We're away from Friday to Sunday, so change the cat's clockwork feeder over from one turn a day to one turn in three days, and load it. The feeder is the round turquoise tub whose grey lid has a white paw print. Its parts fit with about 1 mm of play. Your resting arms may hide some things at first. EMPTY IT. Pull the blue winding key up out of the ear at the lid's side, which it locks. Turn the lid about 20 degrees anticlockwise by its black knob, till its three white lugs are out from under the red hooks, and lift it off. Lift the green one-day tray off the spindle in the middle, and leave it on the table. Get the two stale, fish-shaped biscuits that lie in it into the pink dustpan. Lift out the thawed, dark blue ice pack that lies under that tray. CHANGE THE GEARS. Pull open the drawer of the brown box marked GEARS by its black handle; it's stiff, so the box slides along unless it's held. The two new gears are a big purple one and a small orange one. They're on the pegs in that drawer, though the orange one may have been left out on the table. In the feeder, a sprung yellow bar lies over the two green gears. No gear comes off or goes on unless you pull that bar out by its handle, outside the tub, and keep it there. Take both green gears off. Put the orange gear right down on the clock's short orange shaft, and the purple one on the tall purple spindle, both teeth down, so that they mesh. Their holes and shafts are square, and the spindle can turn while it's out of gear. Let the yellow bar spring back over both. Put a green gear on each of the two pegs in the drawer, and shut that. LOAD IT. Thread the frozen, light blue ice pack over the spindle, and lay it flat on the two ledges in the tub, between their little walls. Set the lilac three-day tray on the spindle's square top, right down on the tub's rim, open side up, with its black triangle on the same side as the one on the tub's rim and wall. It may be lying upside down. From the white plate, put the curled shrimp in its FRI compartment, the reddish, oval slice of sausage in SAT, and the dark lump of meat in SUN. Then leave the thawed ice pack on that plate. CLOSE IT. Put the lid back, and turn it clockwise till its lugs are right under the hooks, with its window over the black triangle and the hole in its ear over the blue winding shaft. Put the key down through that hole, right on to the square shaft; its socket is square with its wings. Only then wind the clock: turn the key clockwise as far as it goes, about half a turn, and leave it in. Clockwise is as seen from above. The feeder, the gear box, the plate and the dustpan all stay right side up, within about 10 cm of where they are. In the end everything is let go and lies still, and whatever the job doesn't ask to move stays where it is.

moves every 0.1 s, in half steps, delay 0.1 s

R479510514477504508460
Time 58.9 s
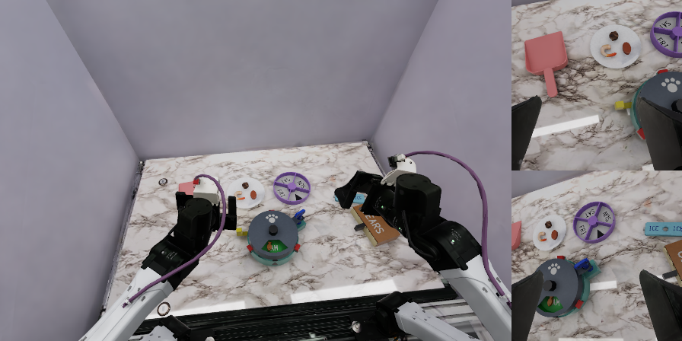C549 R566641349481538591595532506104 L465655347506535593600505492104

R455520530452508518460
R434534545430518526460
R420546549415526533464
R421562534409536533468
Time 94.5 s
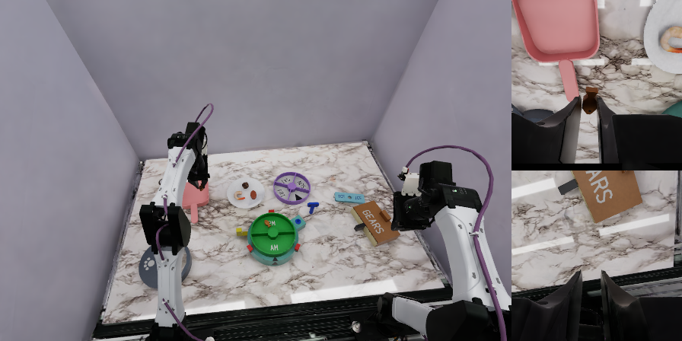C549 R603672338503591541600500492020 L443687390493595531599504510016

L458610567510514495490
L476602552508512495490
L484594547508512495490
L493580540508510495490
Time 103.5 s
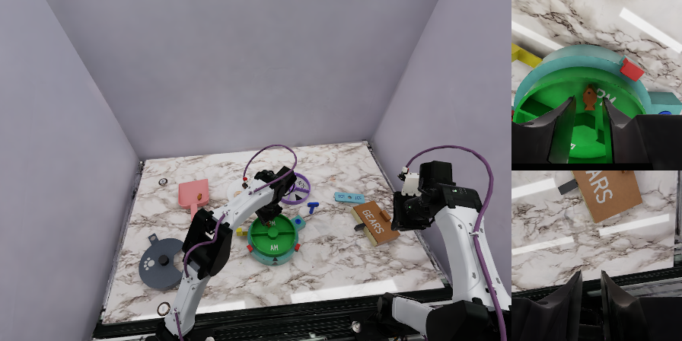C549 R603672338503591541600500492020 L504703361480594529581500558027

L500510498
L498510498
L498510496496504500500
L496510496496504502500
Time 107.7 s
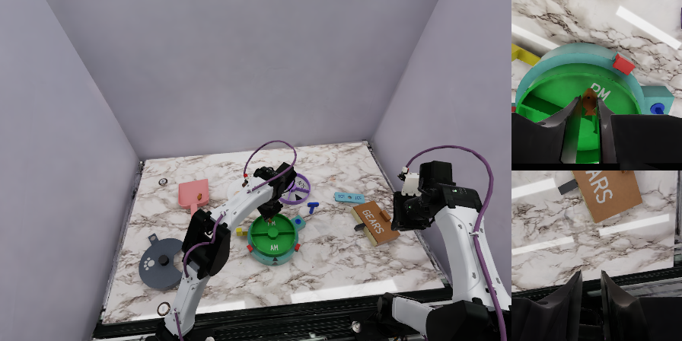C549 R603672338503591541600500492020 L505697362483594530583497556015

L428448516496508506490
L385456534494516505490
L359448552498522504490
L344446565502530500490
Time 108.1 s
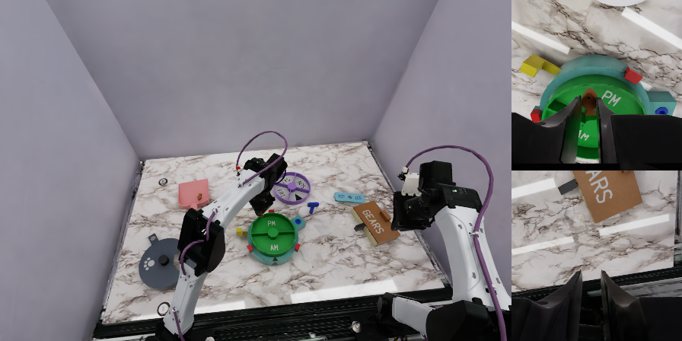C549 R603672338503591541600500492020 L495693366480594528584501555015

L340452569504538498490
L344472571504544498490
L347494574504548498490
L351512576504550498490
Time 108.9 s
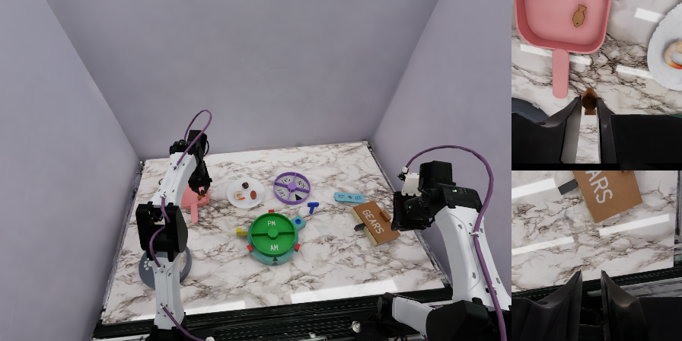C549 R603672338503591541600500492020 L442691387488595530595502533015

L406582572506540497490
L435578561508534497490
L455572554510528497490
L480558543512522497490
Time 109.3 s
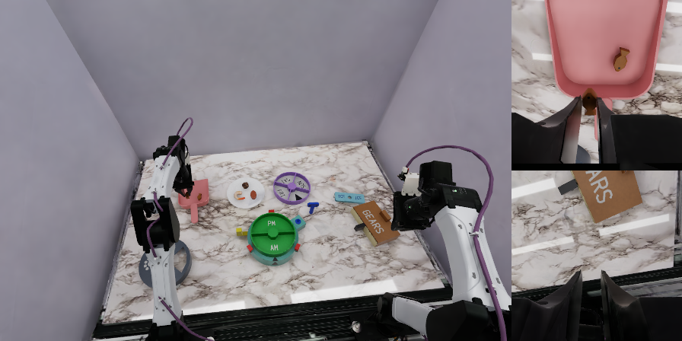C549 R603672338503591541600500492020 L425704393492596528598502520015

L497550536512516497490
L504548526510510497490
L506552521508508497490
L506540521508506497490
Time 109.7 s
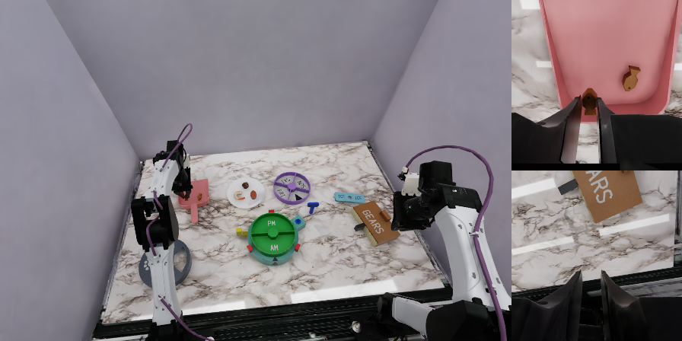C549 R603672338503591541600500492020 L423711396494595530599502514015

L506528519506506497490
L506516519506504497490
L505514514506504497490
L505514514506504497490
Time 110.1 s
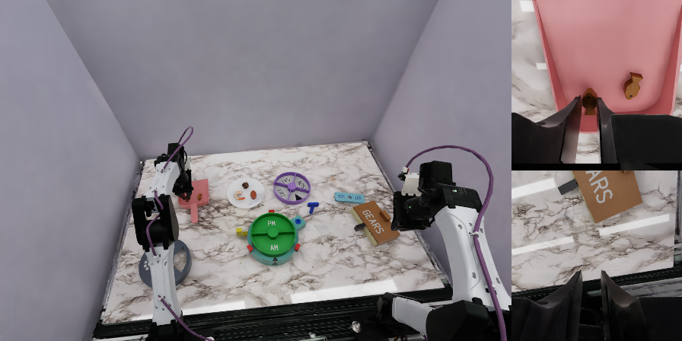C549 R603672338503591541600500492020 L423714397494595531599502514015

L505512514506504497490
L505512508
L504512504
L502510500
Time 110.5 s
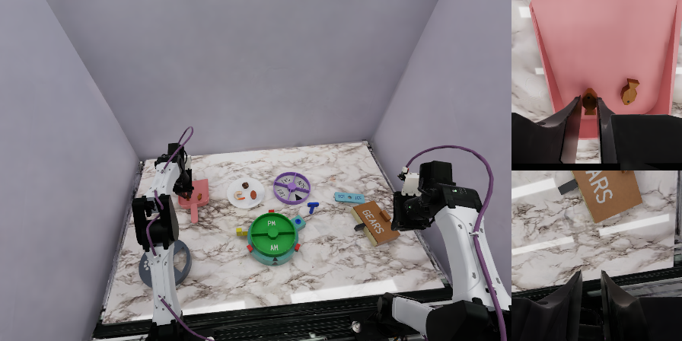C549 R603672338503591541600500492020 L424714399496594534599500512015

L502506498
L500502498
hold
hold
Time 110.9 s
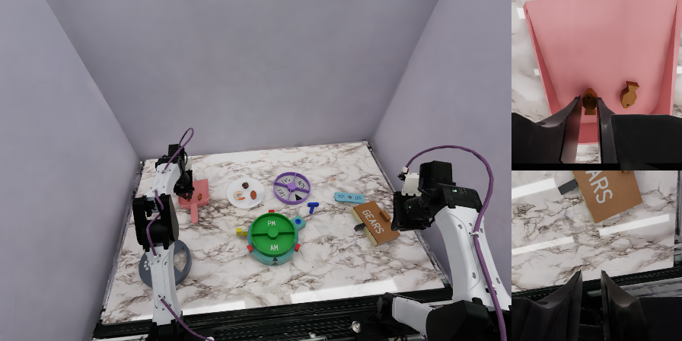C549 R603672338503591541600500492020 L424716399496594534599499512015

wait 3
L500498498498500502514
L500498498498500502513
L500498498500500502512
L500498500
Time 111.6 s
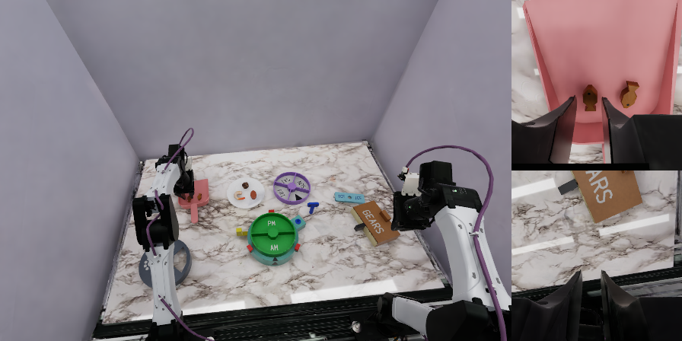C549 R603672338503591541600500492020 L424716399496594534599499512026

hold
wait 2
L500476500
L498456498
L498434500
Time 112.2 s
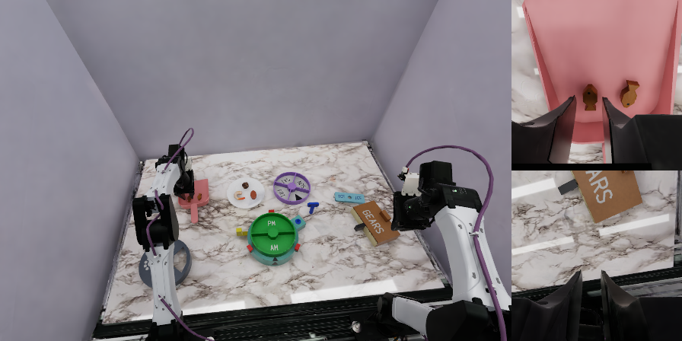C549 R603672338503591541600500492020 L424715398497594533599499512027

L500420504
L519416490500508500500
L536420473496516500500
L577426442492536499500
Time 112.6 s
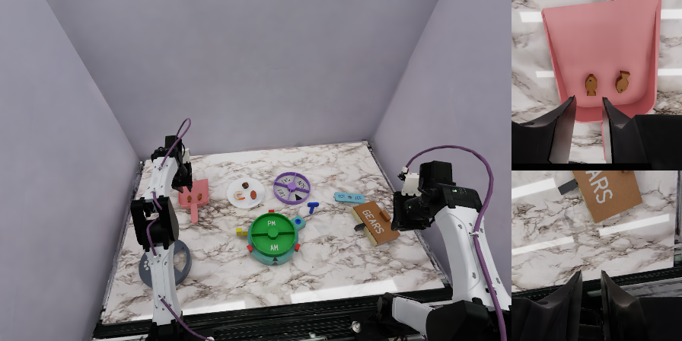C549 R603672338503591541600500492020 L424705399496594535599500511027

L616410427494554499500
L654394417500574500500
L674388414506588497500
L674406410504594496500
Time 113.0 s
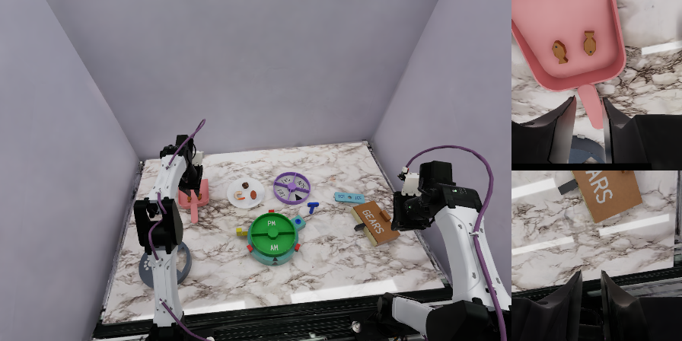C549 R603672338503591541600500492020 L438698389502596528599501487027

L668432406500598498500
L663454403498600500500
L663466397496600500500
L663468395496600500500
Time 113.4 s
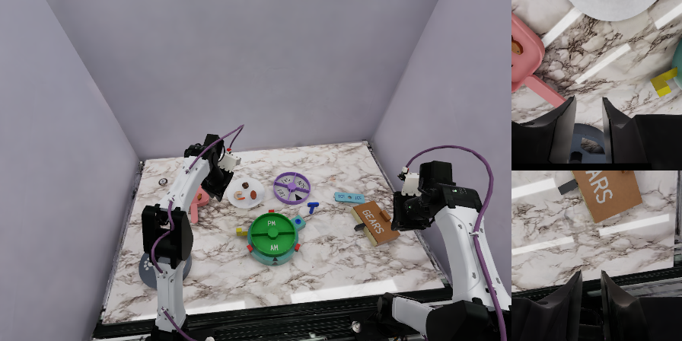C549 R603672338503591541600500492020 L464689377514596524582502443027

L663466395498600498500
L661472395498596498500
L659480393498592498500
L645492402498580498500
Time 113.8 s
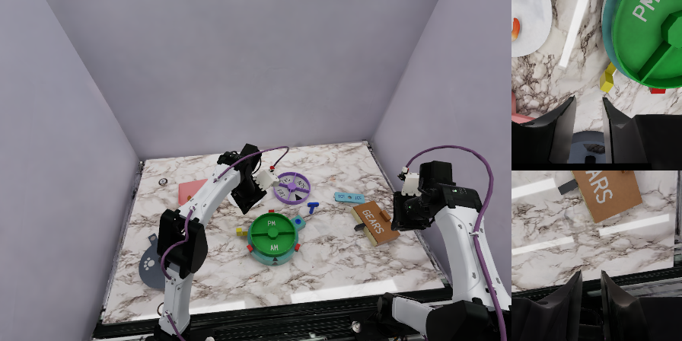C549 R603672338503591541600500492020 L490688362521597512545501411027

L632502413498570496500
L593518442498548496500
L559536465498530496500
L529534484498516496500
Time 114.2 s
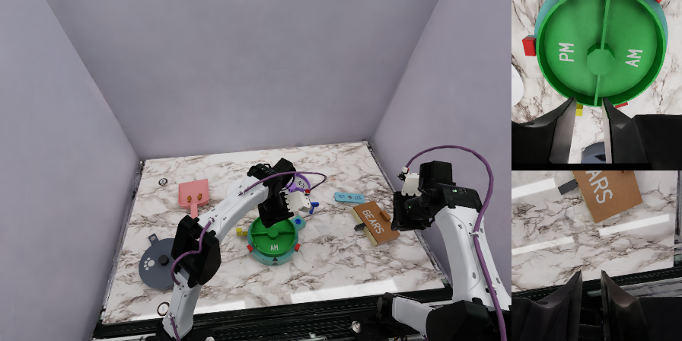C549 R603672338503591541600500492020 L509689350523597504512501401027

L515526493496508496500
L512510499499504494500
L512504501499502494500
L512504499499502494500
